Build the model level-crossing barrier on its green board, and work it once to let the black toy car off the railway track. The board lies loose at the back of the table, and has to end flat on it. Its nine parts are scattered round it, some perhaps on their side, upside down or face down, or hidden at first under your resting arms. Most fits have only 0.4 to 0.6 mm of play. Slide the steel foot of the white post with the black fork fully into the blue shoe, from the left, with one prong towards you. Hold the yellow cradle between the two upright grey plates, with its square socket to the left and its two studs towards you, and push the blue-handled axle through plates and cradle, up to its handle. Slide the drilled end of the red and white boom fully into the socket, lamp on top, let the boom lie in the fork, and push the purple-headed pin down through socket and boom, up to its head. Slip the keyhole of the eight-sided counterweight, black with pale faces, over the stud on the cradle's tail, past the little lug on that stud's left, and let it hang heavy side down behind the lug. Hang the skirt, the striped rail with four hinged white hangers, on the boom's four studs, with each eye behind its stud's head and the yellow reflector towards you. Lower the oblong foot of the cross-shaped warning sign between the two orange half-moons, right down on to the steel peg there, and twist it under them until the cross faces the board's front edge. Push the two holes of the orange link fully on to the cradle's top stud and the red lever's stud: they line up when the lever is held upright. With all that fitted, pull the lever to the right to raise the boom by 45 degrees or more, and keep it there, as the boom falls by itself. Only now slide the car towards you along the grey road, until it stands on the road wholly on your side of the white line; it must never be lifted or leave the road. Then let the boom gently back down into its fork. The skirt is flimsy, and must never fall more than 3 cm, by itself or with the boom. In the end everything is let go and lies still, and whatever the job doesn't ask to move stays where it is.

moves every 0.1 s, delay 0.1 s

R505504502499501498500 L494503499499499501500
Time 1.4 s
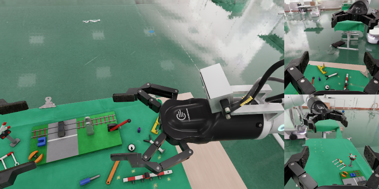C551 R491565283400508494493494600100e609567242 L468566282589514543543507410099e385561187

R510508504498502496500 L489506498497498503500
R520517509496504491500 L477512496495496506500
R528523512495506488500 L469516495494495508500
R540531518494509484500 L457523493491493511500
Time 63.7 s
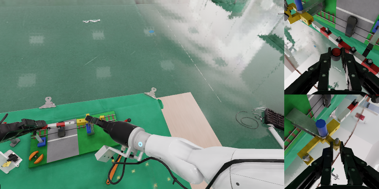C551 R462651338425541551446417487014e575572263 L424650327534573559423558473020e391551215

hold
hold
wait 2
L500500500499500500490
L502499501
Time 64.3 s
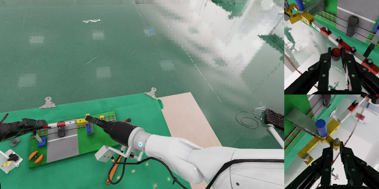C551 R462651338425541551446417487014e575572263 L424649327534573559423558474020e391551216

L503500500498500501490
L505500499
L505499501
L503501501
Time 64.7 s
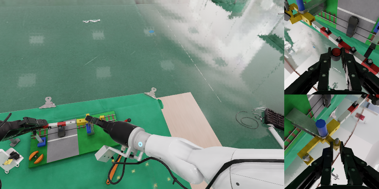C551 R462651338425541551446417487014e575572263 L425649327534574558423557472020e391550217

L503502501
L503501501
L502501500
L503501500
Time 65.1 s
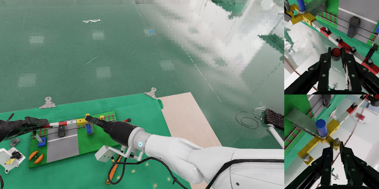C551 R462651338424541551446417487014e575572263 L426649328534574558422557473020e391550217

L505501501
L507502502
L506501501
L504500501
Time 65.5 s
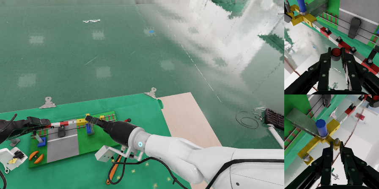C551 R462651338425541551446417487014e575572263 L427650328534574558422557472020e392550218

hold
hold
L504500501
L507501502
L509501502
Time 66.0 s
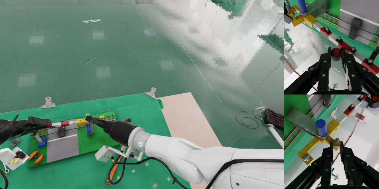C551 R462651338425541551446417487014e575572263 L428650328533574558422557472020e392549218

L509501503
L509501503
L509501502
L509501502
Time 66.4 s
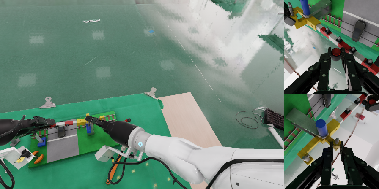C551 R462651338424541551446417487014e575572263 L431651329534574558423557472020e393550219

L509501503
L506500502
L503500501
hold
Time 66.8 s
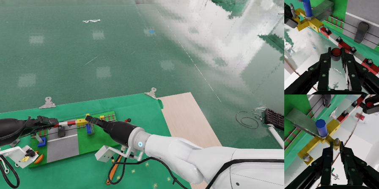C551 R462651338425541551446417487014e575572263 L433651330534574558422557472020e393549220

hold
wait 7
R500500500500499500519
R500500500500499500519
R500500500501500499515
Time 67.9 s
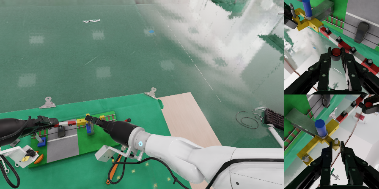C551 R462651338424541550447416487022e575571263 L433651330533574558422557472020e393549220

R504504500
R504505499
R504504500
R502500501
